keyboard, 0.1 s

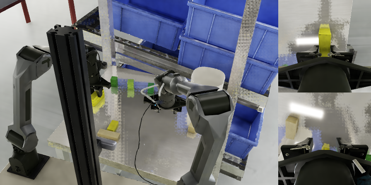R 98 781 881, 7 91 41, -99 1 15, 53. L -194 842 1065, 6 99 12, -90 0 44, 27. Camera 887, 0 62 78, 100 1 0

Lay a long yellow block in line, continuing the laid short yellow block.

L> d1 r11 s2 i1 l1 x12
